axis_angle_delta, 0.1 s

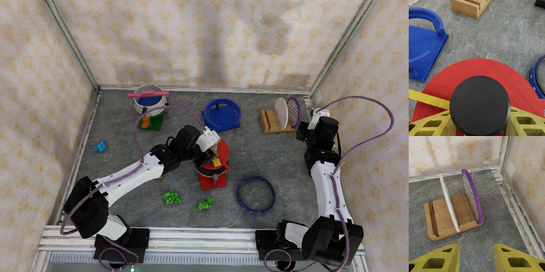R 387 -397 231, 83 -20 -53, -23 -97 1, 23. L 303 -28 180, 43 -64 -64, -83 -56 0, 34. Camera -108 11 995, 50 -1 -87, 1 -100 2

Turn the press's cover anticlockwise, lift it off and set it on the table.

right position: 0.0 0.0 0.0; gripper: 2.4
left position: -0.5 0.2 1.5; rotation: 0.28 0.74 -0.62 0.9; gripper: 1.5
